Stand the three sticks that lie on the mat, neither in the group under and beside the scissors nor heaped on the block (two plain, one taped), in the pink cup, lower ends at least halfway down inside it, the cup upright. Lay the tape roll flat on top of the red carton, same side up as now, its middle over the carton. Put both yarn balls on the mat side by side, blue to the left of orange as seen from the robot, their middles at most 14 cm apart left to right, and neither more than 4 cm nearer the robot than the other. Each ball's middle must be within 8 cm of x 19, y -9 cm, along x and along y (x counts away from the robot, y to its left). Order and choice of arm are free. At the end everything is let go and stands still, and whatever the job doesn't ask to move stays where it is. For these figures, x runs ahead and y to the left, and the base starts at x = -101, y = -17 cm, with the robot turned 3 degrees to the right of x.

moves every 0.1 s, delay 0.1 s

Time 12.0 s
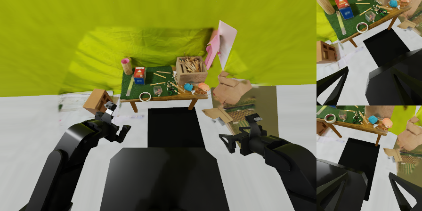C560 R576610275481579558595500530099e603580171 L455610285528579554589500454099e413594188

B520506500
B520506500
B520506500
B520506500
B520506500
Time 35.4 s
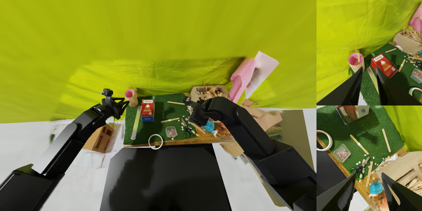C561 R540623305477594524548489587063e606593239 L457611319551543575583497445031e394587216

R482519524493483491500 L500493474490498507500
R479520524493484492500e485483558 L501493474490499507500
R476518526494484493500e483478560 L500495473489499508500
R483519527494483490500 L501495473490499508500
R481521527494484491500 L502496473490499508500
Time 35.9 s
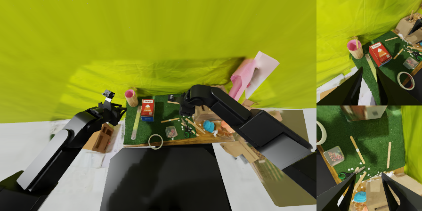C561 R530630317485598510517492598063e601584267 L456610308539564566587498450031e393585212

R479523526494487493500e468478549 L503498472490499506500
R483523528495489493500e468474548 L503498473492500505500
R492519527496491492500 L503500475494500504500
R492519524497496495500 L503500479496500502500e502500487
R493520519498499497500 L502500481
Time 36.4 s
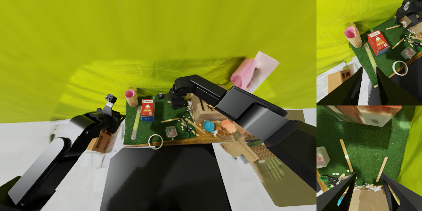C561 R521638329492600501493499600063e587575287 L456610298530577556588500453031e393585210

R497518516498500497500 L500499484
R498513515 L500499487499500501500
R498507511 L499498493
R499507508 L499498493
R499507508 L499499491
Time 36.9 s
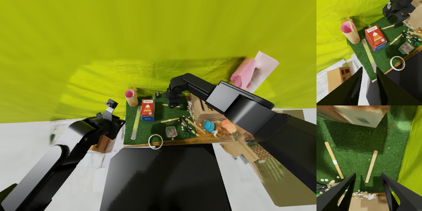C561 R519644334494600499492501600063e579573292 L457611293529579554588500452031e393584206

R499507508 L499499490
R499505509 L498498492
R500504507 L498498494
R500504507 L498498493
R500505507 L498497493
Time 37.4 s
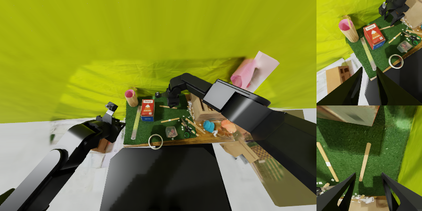C561 R518647337494600499492501600063e576572294 L457611290529579554588500452031e393584204

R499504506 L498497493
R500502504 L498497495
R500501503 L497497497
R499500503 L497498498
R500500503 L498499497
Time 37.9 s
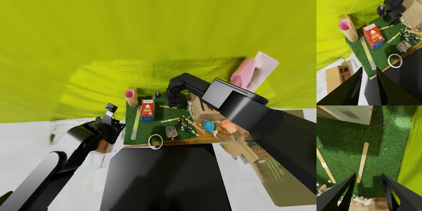C561 R518649338494600499493501600063e575572295 L457611289530579554588500452031e393583203

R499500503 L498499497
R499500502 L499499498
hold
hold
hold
